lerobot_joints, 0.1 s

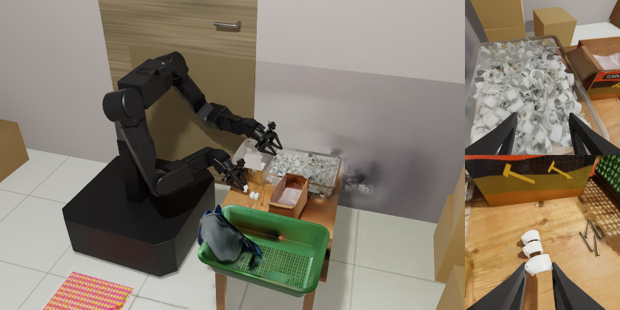R joints -20 0 58 -84 -2 -72 52, 445 -30 48, 78 -21 -60, -26 -97 0, 29. L joints 23 -24 -32 97 27 20 -43, 540 162 142, 86 -19 -47, -21 -98 0, 56. Camera 911 -1466 1249, -28 78 -56, 94 34 0
{"right_j1.pos": -19.8, "right_j2.pos": -0.1, "right_j3.pos": 58.2, "right_j4.pos": -84.2, "right_j5.pos": -2.3, "right_j6.pos": -72.3, "right_j7.pos": 51.7, "right_grip.pos": 29, "left_j1.pos": 22.5, "left_j2.pos": -23.6, "left_j3.pos": -31.7, "left_j4.pos": 97.2, "left_j5.pos": 26.8, "left_j6.pos": 20.0, "left_j7.pos": -43.0, "left_grip.pos": 56}

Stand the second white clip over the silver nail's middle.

{"right_j1.pos": -18.9, "right_j2.pos": 0.0, "right_j3.pos": 58.5, "right_j4.pos": -84.1, "right_j5.pos": -2.3, "right_j6.pos": -72.3, "right_j7.pos": 51.8, "right_grip.pos": 23, "left_j1.pos": 22.5, "left_j2.pos": -23.6, "left_j3.pos": -31.7, "left_j4.pos": 97.2, "left_j5.pos": 26.8, "left_j6.pos": 20.0, "left_j7.pos": -43.0, "left_grip.pos": 56}
